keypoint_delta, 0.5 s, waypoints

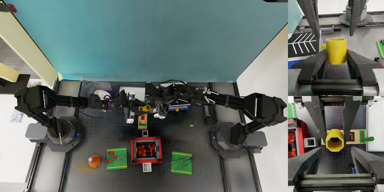R 41 802 336, -52 85 1, 4 1 100, 49. L 15 833 334, 99 16 -3, -4 3 -100, 29. Camera 1034, 1 90 44, 100 -1 0

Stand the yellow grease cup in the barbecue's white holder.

R502495499497498496497497505 L497509501501502529499505471
